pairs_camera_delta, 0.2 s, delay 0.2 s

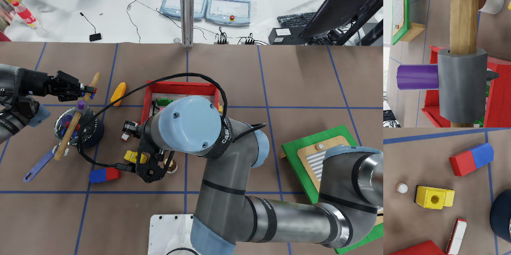R -134 26 517, -45 10 89, -86 -31 -40, 48. L -348 -121 612, 86 8 51, -50 42 76, 23. Camera 788, 1 -36 -93

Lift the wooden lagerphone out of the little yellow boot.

R: position x=+0 y=+0 z=+0 rotation rx=+0.0 ry=+0.1 rz=+0.0 grip=+1 | L: position x=-60 y=+21 z=+28 rotation rx=-0.1 ry=-0.1 rz=-0.1 grip=-23
